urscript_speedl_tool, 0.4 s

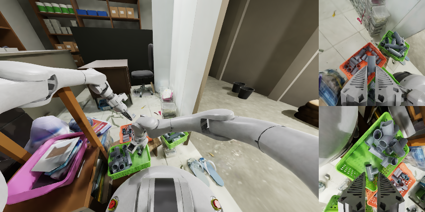R -156 639 412, -19 95 25, -86 -29 43, 45. L -241 502 589, 35 92 18, 87 -24 -44, 28. Base. Camera 759, 0 54 84, 100 0 0

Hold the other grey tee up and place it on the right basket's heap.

speedl(in_tool([-0.022, -0.024, 0.047, 0.09, 0.07, -0.30]), a=5) # right
rq_move(157) # right
speedl(in_tool([0.000, 0.000, 0.000, 0.00, 0.00, 0.00]), a=5) # left
rq_move(255) # left
set_base([0.000, 0.000, 0.000])
